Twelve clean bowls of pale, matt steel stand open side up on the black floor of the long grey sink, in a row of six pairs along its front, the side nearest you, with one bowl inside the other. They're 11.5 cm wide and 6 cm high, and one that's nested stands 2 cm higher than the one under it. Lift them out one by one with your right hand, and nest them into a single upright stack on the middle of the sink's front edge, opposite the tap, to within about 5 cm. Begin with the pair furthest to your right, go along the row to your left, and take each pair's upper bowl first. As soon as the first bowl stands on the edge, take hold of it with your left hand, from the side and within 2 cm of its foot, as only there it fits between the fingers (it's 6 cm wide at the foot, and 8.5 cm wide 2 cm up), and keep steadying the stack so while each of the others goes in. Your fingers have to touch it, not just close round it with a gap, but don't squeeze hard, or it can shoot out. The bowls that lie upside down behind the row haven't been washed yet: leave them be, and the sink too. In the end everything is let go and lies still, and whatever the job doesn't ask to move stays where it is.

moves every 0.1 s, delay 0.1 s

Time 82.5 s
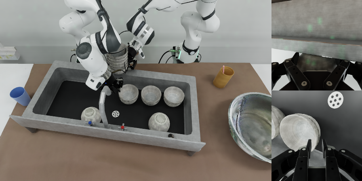C554 R479697391530595511406531489026e425589488 L479690424452511413588502452085e588593490

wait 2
R502510502
R506521503
R507525503
R507527503
R505521503
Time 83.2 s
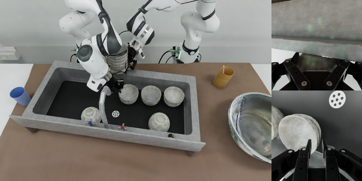C554 R480700391530595512406531489026e426589487 L479690424452511413588502452085e588593490

R503513503
R501506503
R500502503
R500501503
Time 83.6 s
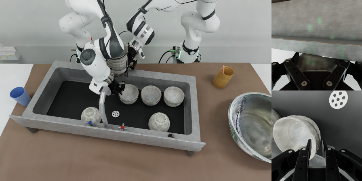C554 R481704391529595512405531489026e429590485 L479690424452511413588502452085e588593490

R500501504
R500500504500500500474
R500498504500500500474
R500493503500500500476
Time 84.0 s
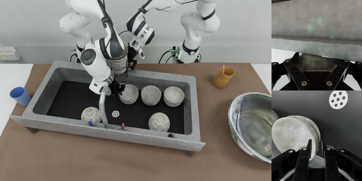C554 R481705391529595511405530489016e429590485 L479690424452511413588502452085e588593490

R500488502500500500492
R498475502500501500494
R498460502500501500494
R497439503500501500494
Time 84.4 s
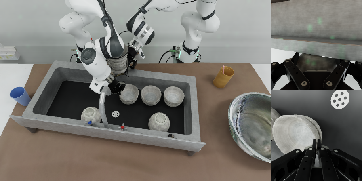C554 R482703391530595511406531488006e428590486 L479690424452511413588502452085e588593490

R496423503
R495414503
R494411503501501503494
R493413503501501504494
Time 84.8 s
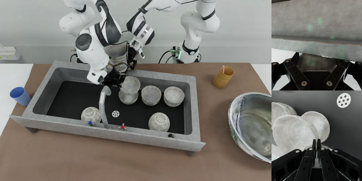C554 R483683392533594511407534488005e422587491 L479690424452511413588502452085e588593490

R492416503501501505494
R490419505501502505494
R489420507501502506494
R485425514500502506494
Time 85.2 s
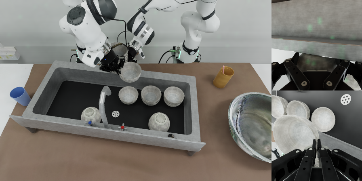C554 R484658394534593512407535487005e417585496 L479690424452511413588502452085e588593490

R481428521500502506494
R475440531500502505494
R471451540500503505494
R468468545500503505494
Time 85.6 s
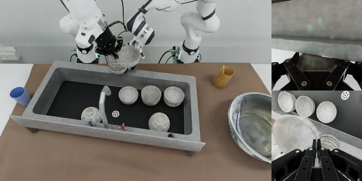C554 R481638401533594512407535487005e412584500 L479690424452511413588502452085e588593490

R467482548500503505494
R468493547500503505494
R474500535500503504494
R476505530500503504494
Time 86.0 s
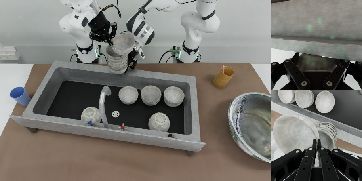C554 R475631413533594513407534487005e403584509 L479690424452511413588502452085e588593490

R477508525499503504494
R478509522499504505494
R480507519498504504494
R481505515498504504494
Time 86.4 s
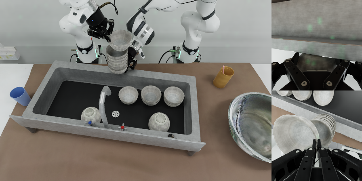C554 R472633421532594514407534486005e397584515 L479690424452511413588502452085e588593490

R482503509497504504494
R483504506497505504494
R484505504497505504494
R484506504498505504494
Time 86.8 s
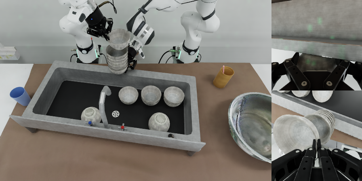C554 R470634424532594514407534486005e393585518 L479690424452511413588502452085e588593490

R484506505498504504494
R484505505498504504494
R485503503497504504494
R486501501497504504494
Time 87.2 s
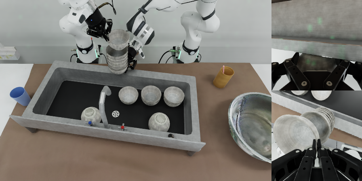C554 R469636426532594515407534486005e392585519 L479690424452511413588502452085e588593490

R487500499497505504494
R487499498497505504494
R487499497497505504494
R487499497497504504494
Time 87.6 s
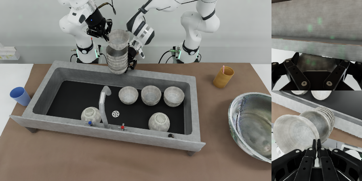C554 R469637427532594514407534487005e391586520 L479690424452511413588502452085e588593490

R489498499498503503494
R493498500499502502494
R496499500
R499500500
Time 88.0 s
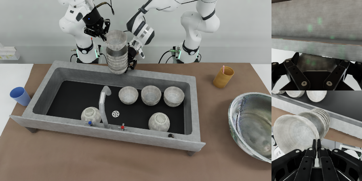C554 R466636426530595511406531489005e390586522 L479690424452511413588502452085e588593490

hold
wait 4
R500512500501500499494
R500524500
R500535499
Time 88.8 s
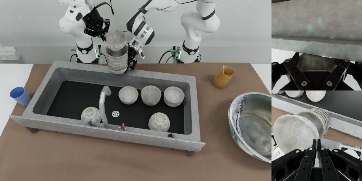C554 R466637426529595511405530489005e390586522 L479690424452511413588502452085e588593490

R500540499
R499532499
R499522499499499497494
R499510499499498497494
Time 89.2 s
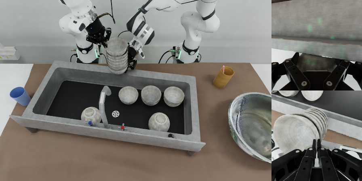C554 R466648427529595512405530491005e390586522 L479690424452511413588502452085e588593490

R499502499499498497494
R499499499499498497494
R499498499499498497494
R499498499499498497520
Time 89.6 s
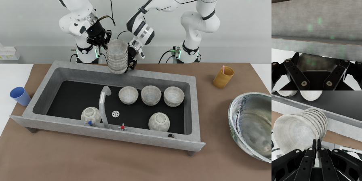C554 R466650426528595512405530491005e390586522 L479690424452511413588502452085e588593490

R499497499499498497520
R496491497499499497520
R495485496500499497508
R491481488
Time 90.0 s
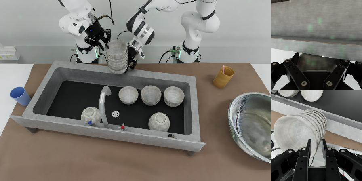C554 R465649426530595511406531489025e390586523 L479690424452511413588502452085e588593490

R489478480
R489486471503499500500
R491495464504499502500
R499513458505499503500
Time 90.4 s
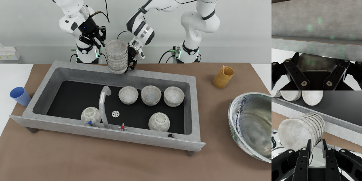C554 R460644421533594510407534489025e389586522 L479690424452511413588502452085e588593490

R507527455506499504500
R512532458506498503500
R518537460505499503500
R520538462504499502500
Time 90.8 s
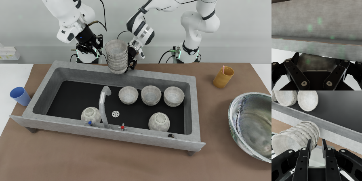C554 R458650412531594512406533489025e395585514 L479690424452511413588502452085e588593490

R522540464504499502500
R519529473503499501500
R520530474503499501500
R522533474503499501500
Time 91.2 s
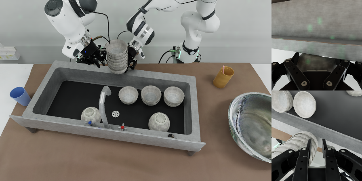C554 R461660404530594514406531489025e403584506 L479690424452511413588502452085e588593490

R524538473503499501500
R520531477503499501500
R521535476503499501500
R523537476
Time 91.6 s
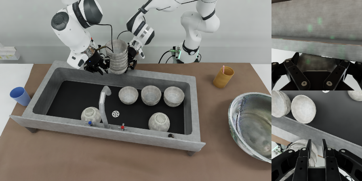C554 R465669400529594516406531489025e409584500 L479690424452511413588502452085e588593490

R525542474
R521534479
R522537479503499502500
R524539480503499501500
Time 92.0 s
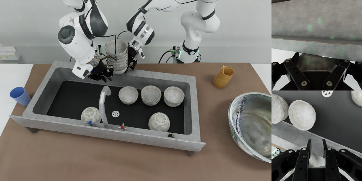C554 R468679396530594517406532489025e416586495 L479690424452511413588502452085e588593490

R525542479
R522536482
R520534485
R520530488
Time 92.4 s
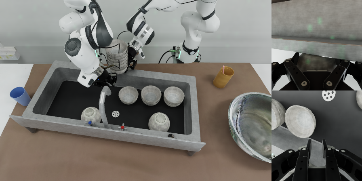C554 R472689393529594518406532489025e422588489 L479690424452511413588501452085e588593490

R520527490
R519525491
R518523492502499501500
R516521493
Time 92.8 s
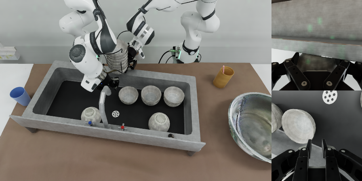C554 R474694391529594518406531489025e425589486 L479690424452511413588501452085e588593490

R516519494
R516518494
R516518494
R516518495
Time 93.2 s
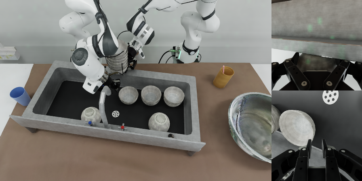C554 R475698391528594519405531489025e427590485 L479690424452511413588501452085e588593490

R515517495
R513515495
R512513495
R512511495
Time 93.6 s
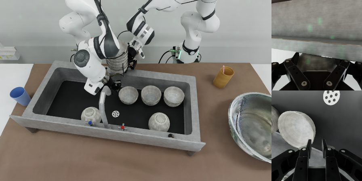C554 R476699391528594519405530489025e428591484 L479690424452511413588501452085e588593490

R512510495
R512510495
R510509495
R508507495
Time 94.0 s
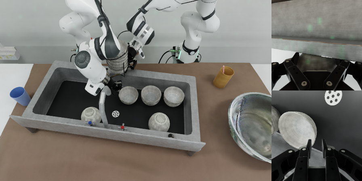C554 R477701391529594519406531489025e429591483 L479690424452511413588501452085e588593490

R504504496
R501500498
R499497500
R498496502
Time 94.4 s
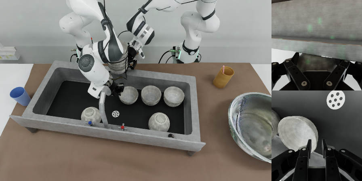C554 R479703389527594520405530489025e432593481 L479690424452511413588501452085e588593490

R498496503
R498497504
R498497504
R498497504
R498497503
R499497503
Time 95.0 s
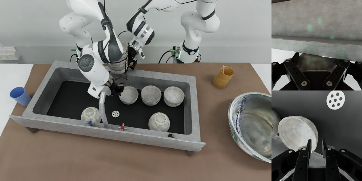C554 R479703389527594520405530489025e432593481 L479690424452511413588501452085e588593490

R499497503
R500497503
R499498503
R499500502
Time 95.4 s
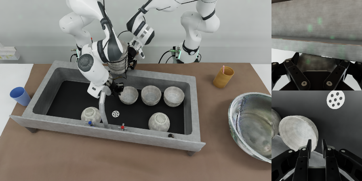C554 R479702390528594520405530489025e432593481 L479690424452511413588501452085e588593490

R499501502
R499502502
R499502502
hold
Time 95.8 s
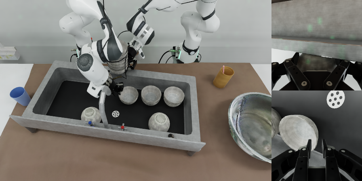C554 R479702390528594520405531489025e431592482 L479690424452511413588501452085e588593490

hold
hold
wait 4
R504511501
R507521504
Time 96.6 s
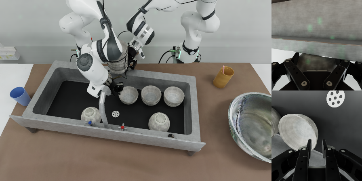C554 R479702390528594520405531489025e431592482 L479690424452511413588501452085e588593490

R509525505
R508525504
R506518500
R504513497
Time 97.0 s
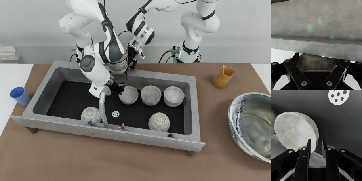C554 R480707393529594520406531489025e431592482 L479690424452511413588501452085e588593490

R504509495
R504508494
R504508494
R504508494
R503507494500500501474
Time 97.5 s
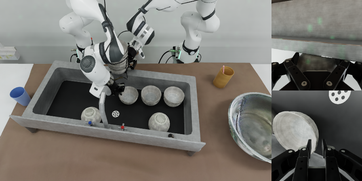C554 R480708393529594520406532489025e432592482 L479690424452511413588501452085e588593490

R503505494500500501474
R502498494500500501477
R501491495500500501492
R498476498
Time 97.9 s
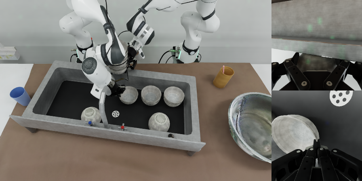C554 R481709392528594520406531489003e433593481 L479690424452511413588501452085e588593490

R496461500
R492441502
R488425505
R484413507
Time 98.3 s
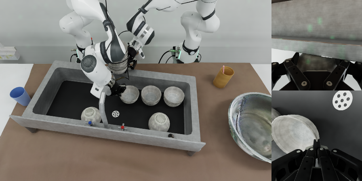C554 R482702390529594520406532488003e432593482 L479690424452511413588501452085e588593490

R485431510
R484431510
R485431509
R486424508501501503497
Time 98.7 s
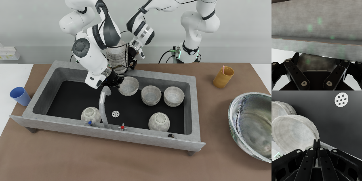C554 R481682390531593520406533488003e427590486 L479690424452511413588501452085e588593490

R487417507501502503497
R486413508500502504497
R485413512500502504497
R485415515500502504497
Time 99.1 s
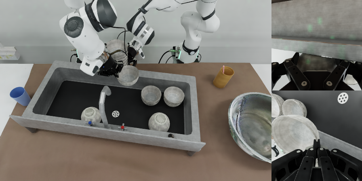C554 R481659390531593520407534487003e424588488 L479690424452511413588501452085e588593490

R483421523500502504497
R480427530500503504497
R475440540500503505497
R472451550500503504497
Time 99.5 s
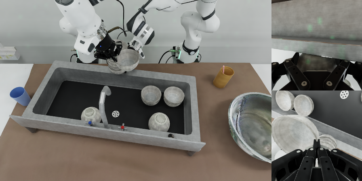C554 R481637395531593521407534487003e421587491 L479690424452511413588501452085e588593490

R469467555500503504497
R468481558500503503497
R468492558500503503497
R472499547500503502497
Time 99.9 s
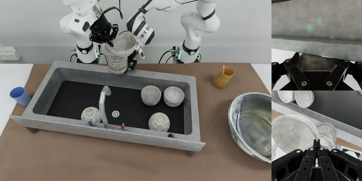C554 R476627406529593520406532487002e413585498 L479690424452511413588501452085e588593490

R474504541500503502497
R476507535499503502497
R478509531499503502497
R479508528498503502497
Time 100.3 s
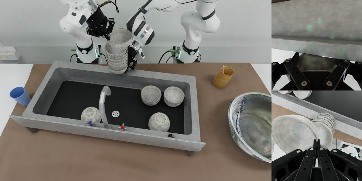C554 R472627416529593522406533487002e405584506 L479690424452511413588501452085e588593490

R480506525498503502497
R481504520497504502497
R482504518497504502497
R482505516497504503497
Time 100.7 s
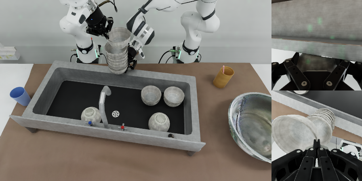C554 R471629421530593523407533487002e401584509 L479690424452511413588501452085e588593490

R482506516498504503497
R482507515498503503497
R482507515497503503497
R483505513497504503497
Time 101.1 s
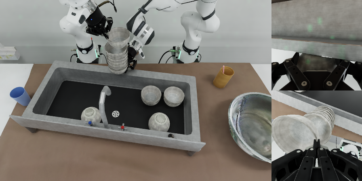C554 R470630423530593523406533487002e399584511 L479690424452511413588501452085e588593490

R484502511497504502497
R484500510497504502497
R484500508497504502497
R484500508497504503497
